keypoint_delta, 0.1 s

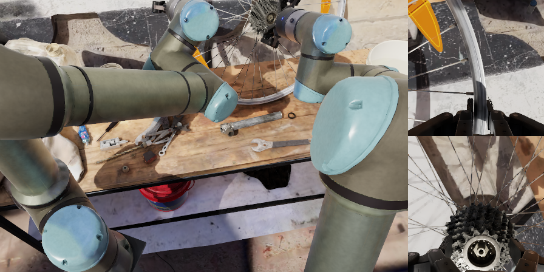R 188 559 810, -27 45 85, -39 76 -52, 76. L -88 515 800, -27 44 86, -96 -22 -19, 18. Camera 841, 0 82 57, 100 0 0

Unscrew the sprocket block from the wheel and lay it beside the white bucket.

R502497497478525479524471523 L500500500518504503482496497
